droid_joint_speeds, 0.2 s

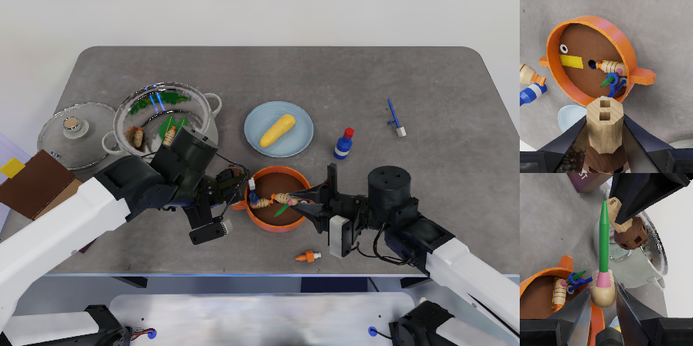R joints 28 60 32 2 -36 -73, 237 -66 180, 35 86 -38, 65 7 76, 19. L joints -42 79 69 -48 6 126, 251 57 183, 30 -44 -85, -10 87 -48, 26. Camera -3 3 739, 47 0 -88, -2 -100 0

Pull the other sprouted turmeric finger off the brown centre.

[-0.05, 0.54, 0.11, 0.50, -0.47, 0.53, 1.00, 0.15, -0.29, -0.25, 0.06, -0.06, -0.55, 1.00]
